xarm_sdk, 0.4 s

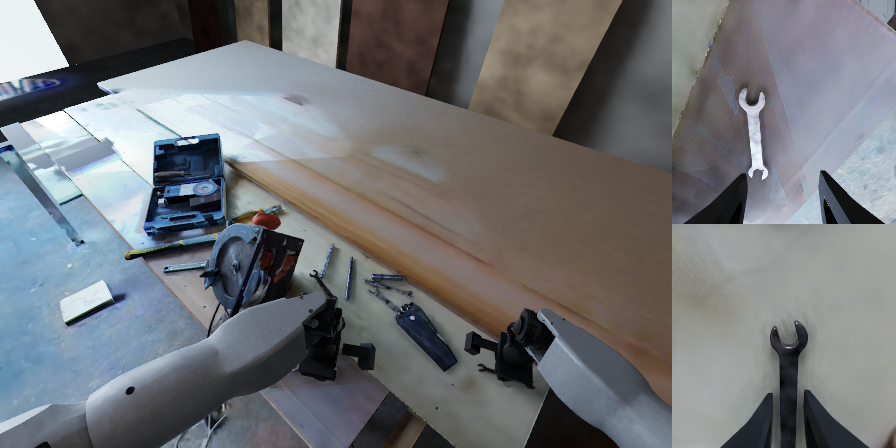R 469 -327 13, 1 -1 -100, 93 -38 1, 19. L 447 91 106, 0 0 -100, -98 18 0, 44. Base. Camera 158 60 812, 71 0 -70, 0 -100 -1
right.set_servo_cartesian([468.6, -327.4, 12.9, 179.6, 0.2, 68.0])
right.set_gripper_position(182)
left.set_servo_cartesian([447.2, 91.3, 106.0, 179.7, 0.0, -100.6])
left.set_gripper_position(415)
base.move(0.0, 0.0, 0.0)

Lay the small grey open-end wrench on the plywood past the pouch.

right.set_servo_cartesian([467.9, -327.4, 13.5, 179.9, 0.2, 67.9])
right.set_gripper_position(405)
left.set_servo_cartesian([448.2, 91.8, 106.7, 179.8, 0.0, -100.5])
left.set_gripper_position(425)
